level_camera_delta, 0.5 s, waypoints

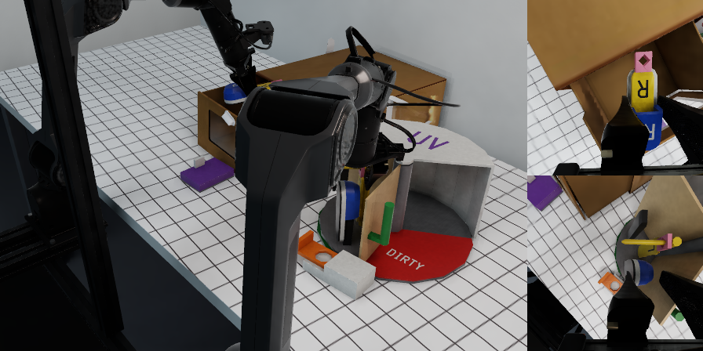R 141 482 752, 3 94 35, 100 -3 0, 46. L -26 470 1100, 37 93 3, 13 -2 -99, 45. Camera 626, 0 53 85, 100 0 0

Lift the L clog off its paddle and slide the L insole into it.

R501525508500502500501 L501569496497470515455
